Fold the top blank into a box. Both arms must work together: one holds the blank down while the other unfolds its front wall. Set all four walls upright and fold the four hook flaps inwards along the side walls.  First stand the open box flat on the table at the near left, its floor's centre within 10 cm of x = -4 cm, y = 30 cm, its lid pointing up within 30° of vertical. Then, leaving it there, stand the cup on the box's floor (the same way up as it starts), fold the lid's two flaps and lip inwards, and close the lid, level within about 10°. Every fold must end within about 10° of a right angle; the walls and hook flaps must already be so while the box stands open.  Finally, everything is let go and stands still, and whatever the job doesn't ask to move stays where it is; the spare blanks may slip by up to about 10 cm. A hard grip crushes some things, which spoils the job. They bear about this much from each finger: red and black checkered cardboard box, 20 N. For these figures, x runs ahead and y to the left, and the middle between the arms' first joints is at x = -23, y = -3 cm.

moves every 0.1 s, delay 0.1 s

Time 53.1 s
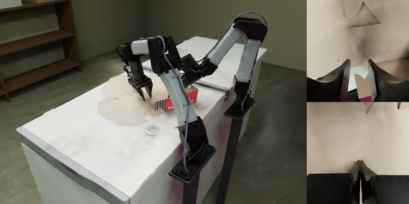C532 R518663527424564511479459589000 L491657513518598512586479546031

R501504488496495499500 L495534497495499500500
R501504488496495499500 L495533496495499500500
R501504488496495499500 L496530496495499500500
R501504487496495499500 L495527497495499500500
R501504488496495499500 L495525497495499500500
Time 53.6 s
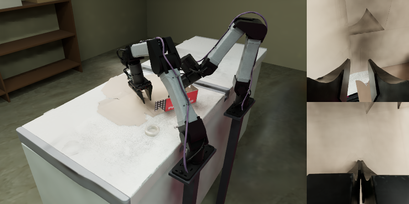C532 R518663527424564511479459589000 L490661513517598513586479546031

R501504488496495499500 L496524496495499500500
R501504488496495499500 L496524496495499500500
R501504488496495499500 L496524496494499500500
R501504488496495499500 L497521495495499500500
R501504488496495499500 L497514496496500500500
